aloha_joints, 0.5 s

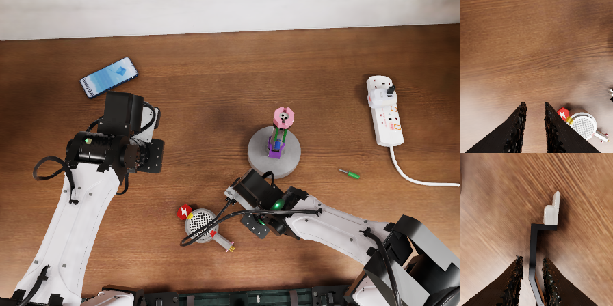R joints 45 92 42 -26 -1 -3, 207 -34 15, 18 20 -96, 75 -66 0, 19. L joints -10 82 69 -57 0 0, 314 196 176, 34 -6 -94, -17 -98 0, 22. Camera 33 24 906, 35 0 -94, -4 -100 -1
[-0.178, 1.430, 1.212, -1.002, 0.004, 0.001, 0.23, 0.790, 1.605, 0.737, -0.446, -0.012, -0.053, 0.20]

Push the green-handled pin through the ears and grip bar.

[-0.178, 1.430, 1.212, -1.002, 0.004, 0.001, 0.23, 0.798, 1.536, 0.791, -0.548, -0.013, -0.058, 0.20]
